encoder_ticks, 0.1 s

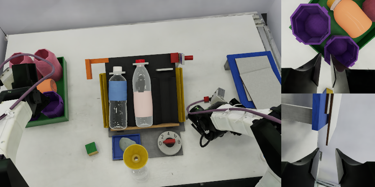R joints 28 106 47 -50 73 18, 251 -354 88, 38 -88 -27, 12 -24 96, 37. L joints 4 95 69 -37 -22 -39, 370 377 108, 39 41 -82, 74 -67 2, 22. Camera 5 46 888, 43 -3 -90, -10 -99 -2
2367,3250,2588,1482,2881,2249,37,2094,3132,2833,1632,1794,1606,22

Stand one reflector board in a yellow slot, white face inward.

2342,3223,2554,1577,2886,2166,38,2094,3132,2833,1632,1794,1606,22
